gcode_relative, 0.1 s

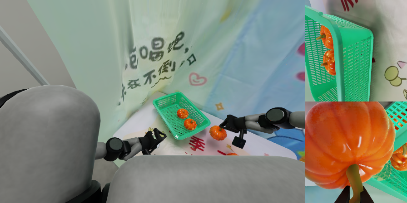R 382 -329 163, 38 27 -88, 17 92 35, 8. L 301 22 147, 36 -73 -58, -26 52 -81, 89. Base. Camera 66 61 686, 69 0 -72, 0 -100 1

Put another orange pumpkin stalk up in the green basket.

T1 G91 G1 X7.2 Y3.1 Z2.0 A-0.6 B0.6 C-2.0 S0.0
T2 G91 G1 X0.0 Y0.0 Z0.0 A0.0 B0.0 C0.0 S90.0
